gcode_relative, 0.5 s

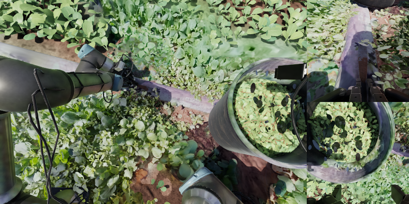R 376 -365 798, 49 -2 -87, 0 100 -3, 88. L 605 81 294, -18 -68 -71, -97 25 0, 13. Camera 166 -50 1135, 37 3 -93, 3 -100 -2

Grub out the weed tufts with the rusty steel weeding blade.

T2 G91 G1 X-0.2 Y-0.1 Z40.5 A0.0 B0.1 C0.5 S0.1
